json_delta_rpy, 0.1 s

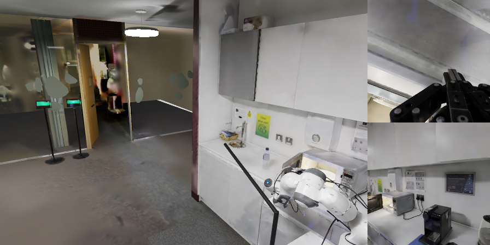R 529 -160 -10, 4 -76 -65, 89 32 -32, 0. Camera -409 1308 1060, 84 -47 -27, -49 -87 0

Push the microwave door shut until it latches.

{"arm": {"position": {"x": 6.6, "y": 3.8, "z": 9.5}, "rotation": {"roll": -1.2, "pitch": 2.9, "yaw": 2.4}}}
